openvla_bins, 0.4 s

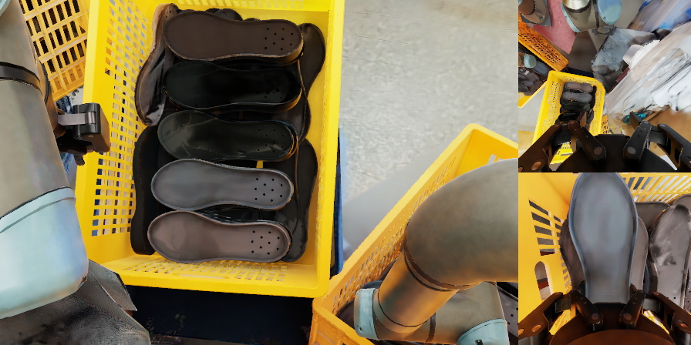R 363 339 1151, 9 69 72, 69 -56 45, 83. L -219 -17 559, -22 24 95, -97 4 -23, 88. Camera 1457, 0 -63 -78

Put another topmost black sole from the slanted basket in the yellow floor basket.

128 129 128 128 128 128 198 128 128 128 128 128 128 255
